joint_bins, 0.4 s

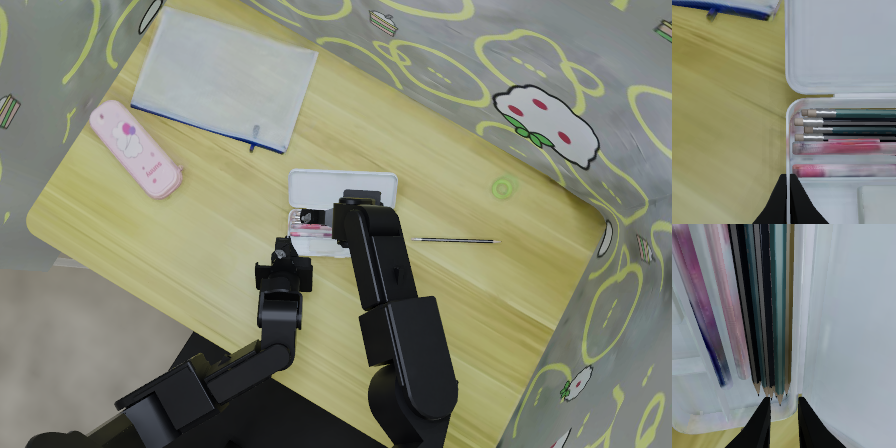R joints -67 -11 78 -32 -11 65 50, 543 59 45, 25 -12 -96, 86 48 16, 16. L joints 5 1 -28 92 -11 57 -51, 425 166 24, 69 40 -60, 49 -87 -2, 2. Camera 395 41 1278, 9 5 -99, 53 -85 0

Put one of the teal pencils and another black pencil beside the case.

133 130 128 123 127 125 133 45 128 128 128 128 128 128 126 0
